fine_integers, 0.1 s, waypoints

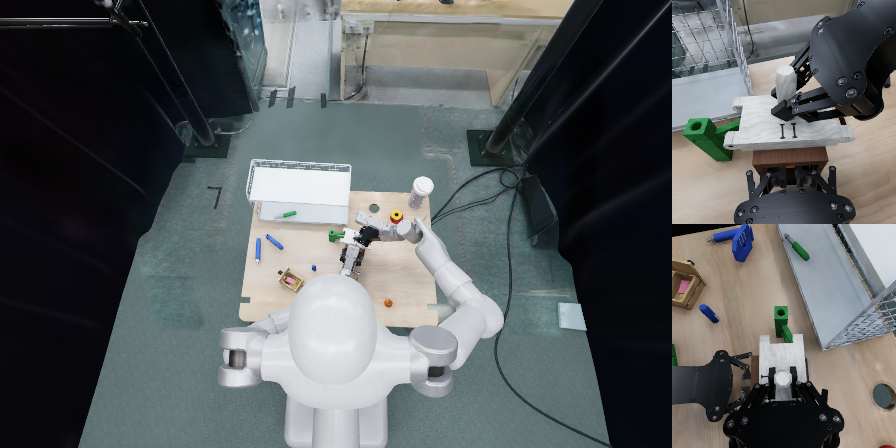R 463 -68 131, 19 68 -71, 97 -25 1, 17. L 421 -57 63, 84 -22 -50, -25 -97 0, 10. Camera -17 -4 1415, 38 2 -92, 3 -100 -1
46280,-6817,13130,-20055,-15611,-8468,1657,42128,-5691,6271,25921,-3300,15053,981

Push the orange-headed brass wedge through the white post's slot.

45793,-6643,12826,-19976,-15619,-8246,0,42585,-5693,6566,25968,-3237,15040,656
